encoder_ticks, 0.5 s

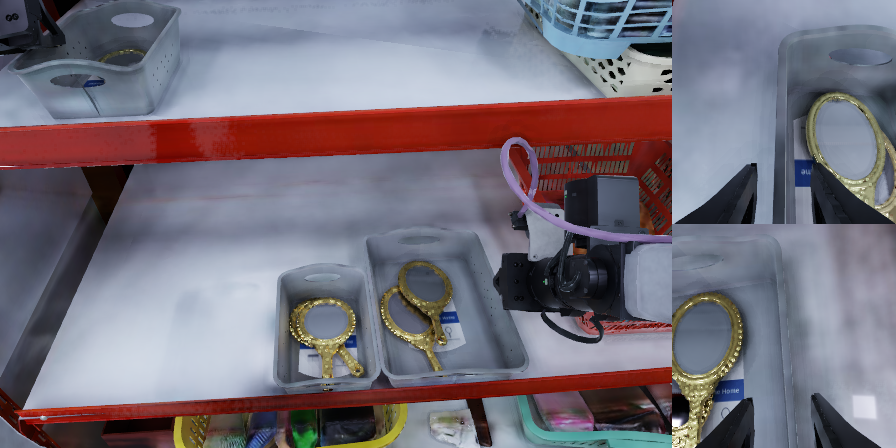R joints -3 77 31 -4 -11 -2, 329 -216 96, 64 16 -75, 9 -99 -13, 29. L joints 22 91 108 -58 19 5, 405 338 396, 78 -3 -62, 8 -99 14, 27. Camera -81 -11 566, 74 5 -67, 5 -100 -3
2011,2928,2399,2008,1919,2028,29,2300,3081,3275,1385,2259,2107,27

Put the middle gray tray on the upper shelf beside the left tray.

2011,2928,2399,2008,1919,2028,30,2239,2716,2969,1479,2172,1999,28
